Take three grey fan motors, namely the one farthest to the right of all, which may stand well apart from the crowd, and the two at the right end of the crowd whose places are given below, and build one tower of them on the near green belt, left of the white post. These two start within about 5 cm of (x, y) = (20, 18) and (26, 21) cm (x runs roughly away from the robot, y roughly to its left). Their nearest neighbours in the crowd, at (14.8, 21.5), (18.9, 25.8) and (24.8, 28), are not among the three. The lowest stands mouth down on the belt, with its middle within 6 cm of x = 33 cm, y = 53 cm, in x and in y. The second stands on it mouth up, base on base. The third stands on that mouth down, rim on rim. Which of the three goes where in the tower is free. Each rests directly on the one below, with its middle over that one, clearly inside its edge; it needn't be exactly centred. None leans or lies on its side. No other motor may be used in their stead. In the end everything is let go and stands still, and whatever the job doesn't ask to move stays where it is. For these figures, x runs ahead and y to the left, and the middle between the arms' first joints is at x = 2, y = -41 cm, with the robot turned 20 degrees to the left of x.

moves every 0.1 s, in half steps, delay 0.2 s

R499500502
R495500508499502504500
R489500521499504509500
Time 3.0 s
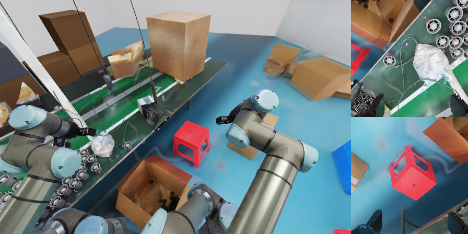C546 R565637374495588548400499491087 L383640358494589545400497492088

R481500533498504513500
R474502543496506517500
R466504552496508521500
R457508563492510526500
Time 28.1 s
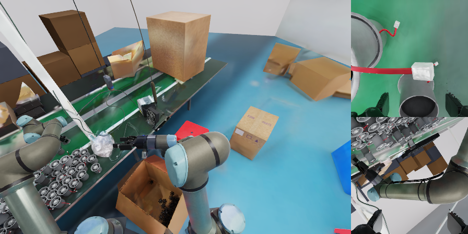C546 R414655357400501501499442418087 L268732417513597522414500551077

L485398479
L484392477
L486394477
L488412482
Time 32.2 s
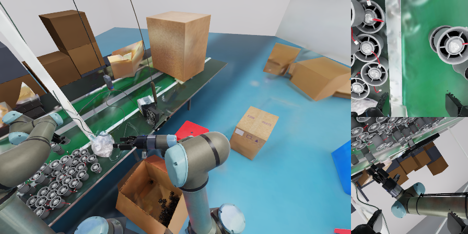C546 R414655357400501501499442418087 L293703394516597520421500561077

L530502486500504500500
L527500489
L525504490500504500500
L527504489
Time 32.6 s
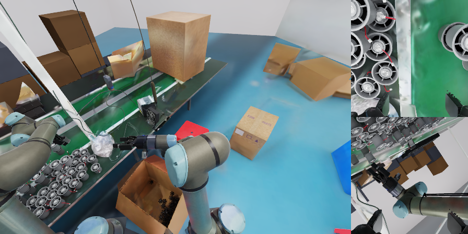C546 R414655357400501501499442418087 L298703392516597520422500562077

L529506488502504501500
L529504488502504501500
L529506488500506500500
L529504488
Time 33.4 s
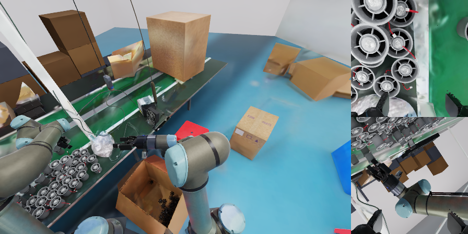C546 R414655357400501501499442418087 L309705387517597519425500566077

L529510488500504500500
L529508488502504501500
L529508488
L529508488500504500500
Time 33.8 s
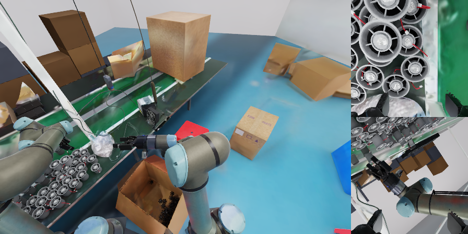C546 R414655357400501501499442418087 L313706384517597518426500568077

L528510487500504500500
L524508489
L525508490500504500500
L525508490
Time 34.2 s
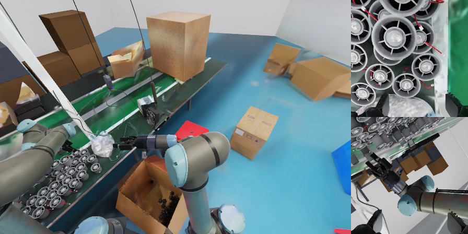C546 R414655357400501501499442418087 L318708382518597518428500569077

L529512488500504500500
L528512487
L529512488500504500500
L527510489500504500500
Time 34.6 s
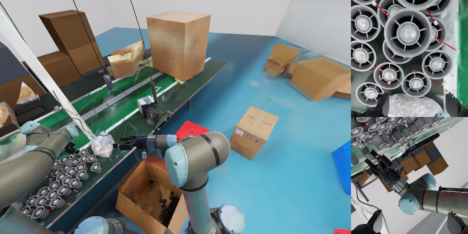C546 R414655357400501501499442418087 L323710379518597518429500571077

L528510490500506500500
L523510491
L525510490
L525510490502502501500
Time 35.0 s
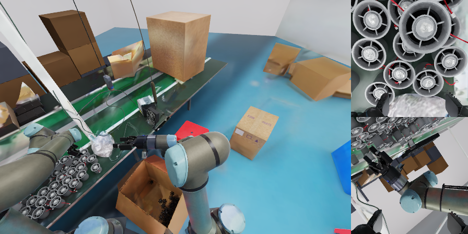C546 R414655357400501501499442418087 L328712377519597517431500573077

L529510488502504501500
L528512487500504500500
L528512487500504500500
L527510489500504500500
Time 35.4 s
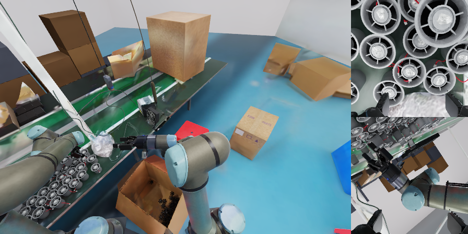C546 R414655357400501501499442418087 L333714375519597517433500574077

L525508490
L519506493
L515508495500502500500
L515510495
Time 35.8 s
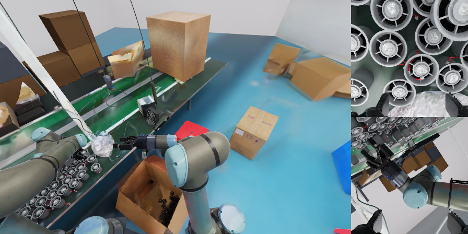C546 R414655357400501501499442418087 L337716372519597517434500575077

L515512495
L515510495500502500500
L512508496
L512508496
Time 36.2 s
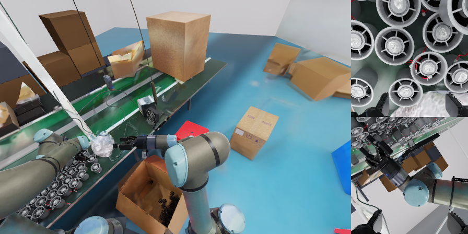C546 R414655357400501501499442418087 L340718371520597516435500576077

L509508497
L509506497
L508506498
L507506500
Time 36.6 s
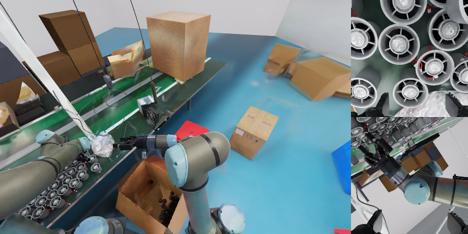C546 R414655357400501501499442418087 L342719370520597516436500576077

L504508501
L503508499
L503510499
L503508499
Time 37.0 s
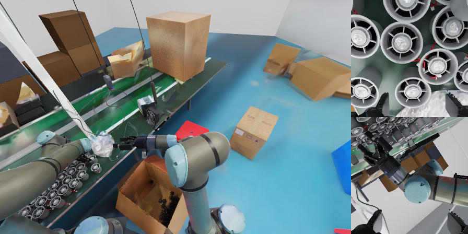C546 R414655357400501501499442418087 L343720370520597516436500576077

L504508501
L503506499
L503508499
L503508499
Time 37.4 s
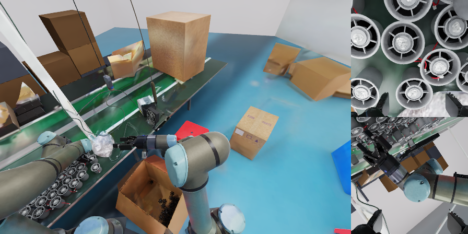C546 R414655357400501501499442418087 L344721370520597517436500576077

L503508499
L503506499
L503508499
L504508501
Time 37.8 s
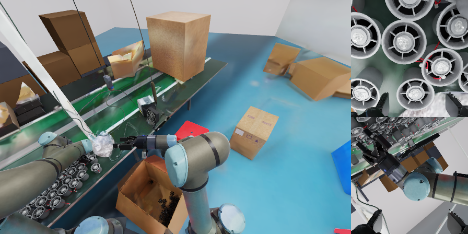C546 R414655357400501501499442418087 L344722370520597517436500576077

L504508501
L503506499
L500504500
hold
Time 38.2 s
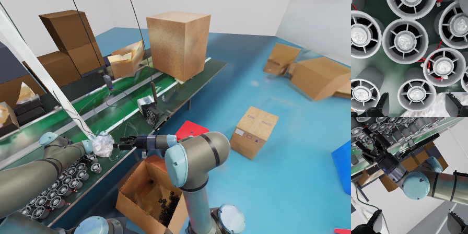C546 R414655357400501501499442418087 L345723370520597517436500576077

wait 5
L502510501500502500500
L501520503
L503526502
L503524502
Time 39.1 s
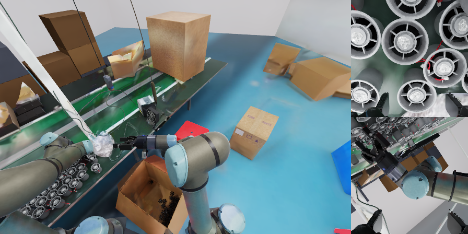C546 R414655357400501501499442418087 L345724370520597516436500577077

L506522502
L506524502
L506524502
L506526502
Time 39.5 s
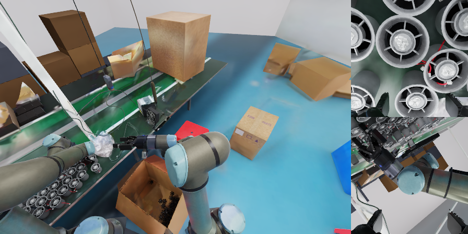C546 R414655357400501501499442418087 L345728371520597516436500577077

L504516501
L503508499
L501502498501502498460
L501502498501502498460
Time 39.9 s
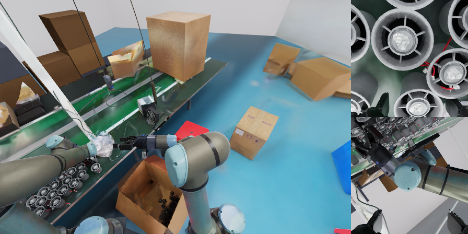C546 R414655357400501501499442418087 L346732371520597516436500577077

L500502500500500500460
L499500497500500500460
L499500497500500500460
L502496494500502500460
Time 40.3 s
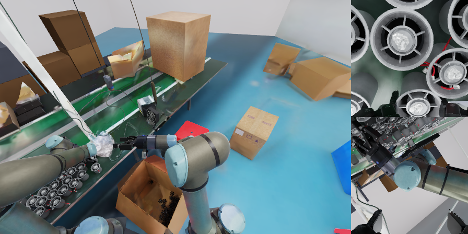C546 R414655357400501501499442418087 L346732371520597517436500577052

L501500496500502500460
L501496496
hold
hold
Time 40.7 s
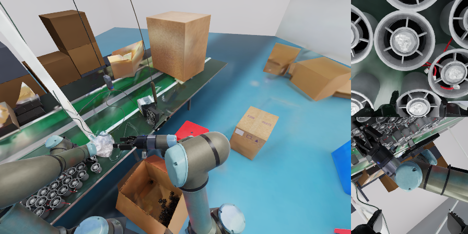C546 R414655357400501501499442418087 L346731371520597516437500577051

hold
L500474500
L500448500
L491424503500498500490
L481422507500496500490
L450422515502490501490
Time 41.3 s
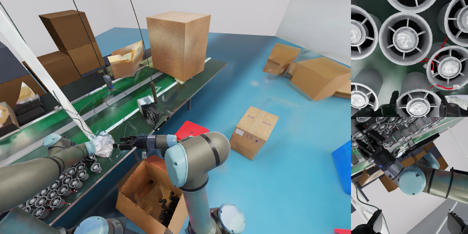C546 R414655357400501501499442418087 L346725370520597516437500578051

L425424520502484501490
L403426525500480500490
L403430525498480499490
L400432525500482500490
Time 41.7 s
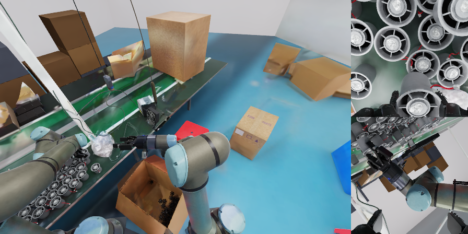C546 R414655357400501501499442418087 L336711373519597518432500573051

L402432526500482500490
L400430525500480500490
L402430526501480498490
L403432525500480500490
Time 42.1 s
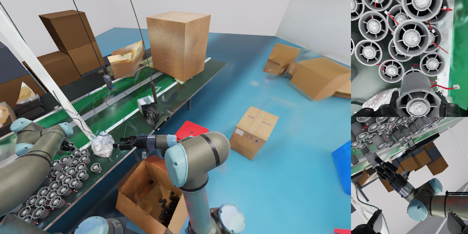C546 R414655357400501501499442418087 L318698378516597520423500564051

L407434525500482500490
L423448519500486500490
L440460516500488500490
L468480508500494500490
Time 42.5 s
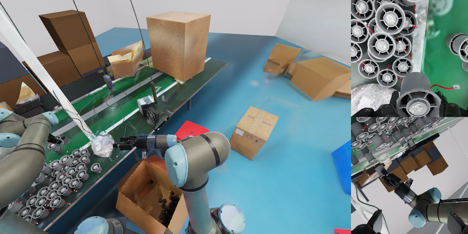C546 R414655357400501501499442418087 L300685383514597522416500554051

L488492504
hold
hold
hold
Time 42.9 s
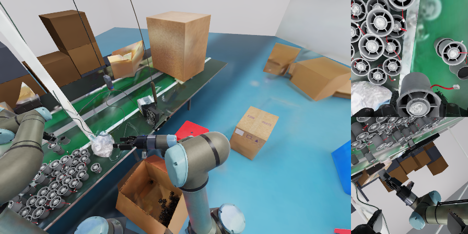C546 R414655357400501501499442418087 L295681384513597522414500551051

hold
L486510517
L452540559
L409582610
L382628640
L379654641
L400652616498498499490
